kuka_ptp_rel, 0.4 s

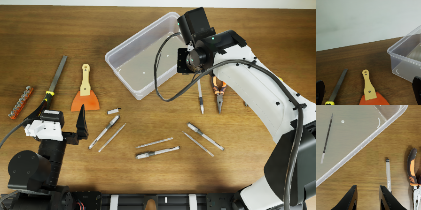R joints 23 101 81 -46 10 22, 397 -109 156, 43 0 -90, -1 -100 0, 25. L joints -3 1 1 -6 0 6, 241 237 192, 99 -5 -9, -6 -99 -11, 93. Camera 39 -1 747, 36 -1 -93, 1 -100 1

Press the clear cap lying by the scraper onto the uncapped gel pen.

R: PTP_REL {A1 -4.33, A2 -1.07, A3 -19.57, A4 18.37, A5 -1.12, A6 -3.67}
R: GRIP(25.8)
